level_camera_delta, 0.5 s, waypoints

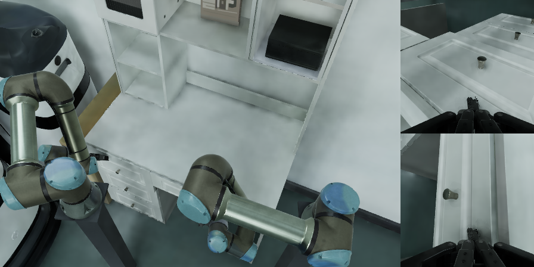R 86 1522 671, 7 65 76, 28 -74 61, 0. L -475 1522 934, 70 64 31, -71 62 33, 0. Camera 1482, 0 81 58, 100 0 0

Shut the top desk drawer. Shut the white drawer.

R502500505500500500500 L503500505500500500500
